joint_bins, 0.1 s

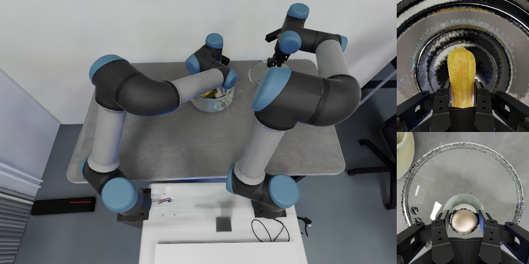R joints -200 -74 90 -106 -90 -52, 600 -381 219, 0 0 -100, 52 -86 0, 43. L joints -223 -56 82 -116 -90 -3, 596 -70 101, 0 0 -100, -64 -77 0, 31. Camera -177 9 998, 48 0 -88, -2 -100 -1

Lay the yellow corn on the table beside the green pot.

128 128 128 128 128 128 9 128 127 127 131 128 128 0
